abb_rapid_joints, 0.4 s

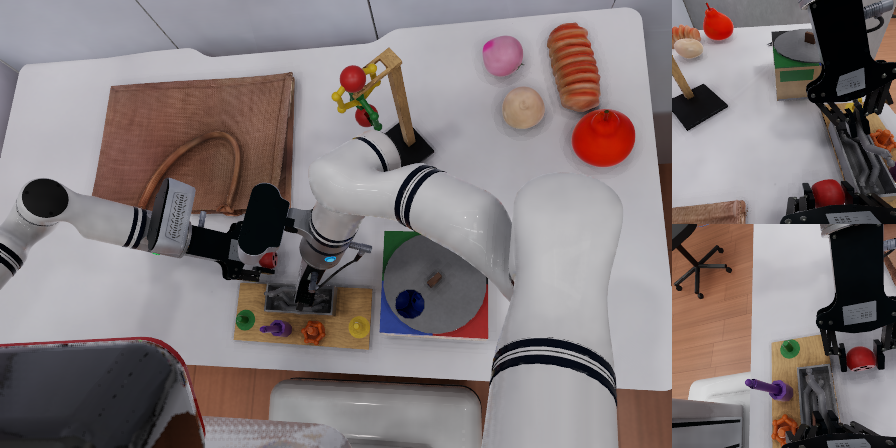R joints 59 104 -142 -61 -87 -61 139, 236 27 67, -27 43 -86, 95 -2 -31, 7. L joints -29 -98 117 53 -96 -66 102, 287 95 48, -5 -67 -74, -100 7 0, 33. Camera 134 -204 831, 25 23 -94, 5 -97 -22
T_ROB_R: MoveAbsJ [59.3,104.4,-142.0,-61.3,-86.7,-60.7,139.3], vmax, fine, tool0;
T_ROB_R: g_MoveTo 6.9;
T_ROB_L: MoveAbsJ [-29.4,-98.5,116.8,52.9,-96.2,-65.9,101.9], vmax, fine, tool0;
T_ROB_L: g_MoveTo 33.2;

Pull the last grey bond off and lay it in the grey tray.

T_ROB_R: MoveAbsJ [58.3,107.9,-142.3,-56.2,-86.0,-60.2,136.2], vmax, fine, tool0;
T_ROB_R: g_MoveTo 0.0;
T_ROB_L: g_MoveTo 0.0;
